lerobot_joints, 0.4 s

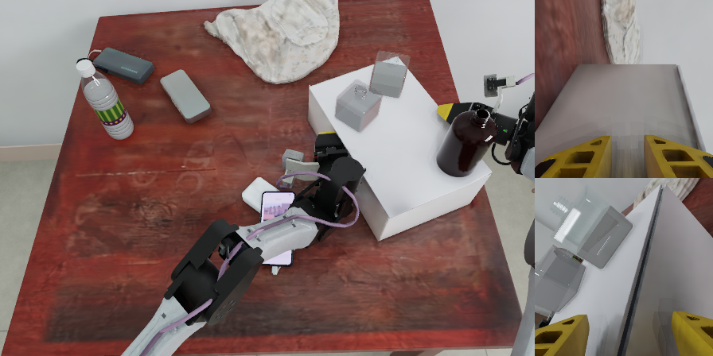R joints -17 145 107 13 -73 25, 598 -325 127, 54 83 -12, 51 -44 -74, 54. L joints -45 158 118 28 -50 -99, 561 -74 81, 99 10 -13, 13 1 99, 21. Camera 4 -14 847, 51 7 -86, 3 -100 -6
{"right_j1.pos": -16.9, "right_j2.pos": 144.6, "right_j3.pos": 106.7, "right_j4.pos": 13.4, "right_j5.pos": -72.5, "right_j6.pos": 24.5, "right_grip.pos": 58, "left_j1.pos": -45.0, "left_j2.pos": 157.6, "left_j3.pos": 118.1, "left_j4.pos": 28.0, "left_j5.pos": -50.1, "left_j6.pos": -98.8, "left_grip.pos": 22}

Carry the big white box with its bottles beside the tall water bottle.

{"right_j1.pos": -16.2, "right_j2.pos": 144.5, "right_j3.pos": 106.5, "right_j4.pos": 13.8, "right_j5.pos": -72.4, "right_j6.pos": 24.8, "right_grip.pos": 57, "left_j1.pos": -45.1, "left_j2.pos": 155.6, "left_j3.pos": 117.3, "left_j4.pos": 28.2, "left_j5.pos": -49.7, "left_j6.pos": -98.8, "left_grip.pos": 22}
